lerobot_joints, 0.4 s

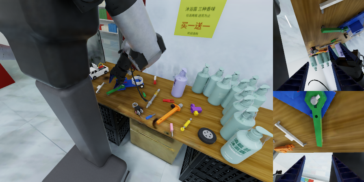R joints -35 -21 45 -76 -64 76 -29, 238 -5 88, -24 40 -88, -44 -86 -27, 59. L joints 29 29 -10 -107 87 55 34, 148 107 135, 27 -76 -59, 94 7 33, 51. Camera -279 -440 585, 69 33 -64, 44 -90 1
{"right_j1.pos": -35.5, "right_j2.pos": -21.5, "right_j3.pos": 44.7, "right_j4.pos": -75.9, "right_j5.pos": -64.0, "right_j6.pos": 75.8, "right_j7.pos": -29.0, "right_grip.pos": 57, "left_j1.pos": 28.8, "left_j2.pos": 29.0, "left_j3.pos": -9.8, "left_j4.pos": -106.7, "left_j5.pos": 87.2, "left_j6.pos": 55.1, "left_j7.pos": 33.6, "left_grip.pos": 49}

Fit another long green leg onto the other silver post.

{"right_j1.pos": -35.4, "right_j2.pos": -21.5, "right_j3.pos": 44.7, "right_j4.pos": -76.0, "right_j5.pos": -64.0, "right_j6.pos": 75.8, "right_j7.pos": -28.9, "right_grip.pos": 58, "left_j1.pos": 15.5, "left_j2.pos": 31.5, "left_j3.pos": -14.4, "left_j4.pos": -104.9, "left_j5.pos": 68.0, "left_j6.pos": 55.4, "left_j7.pos": 44.4, "left_grip.pos": 40}
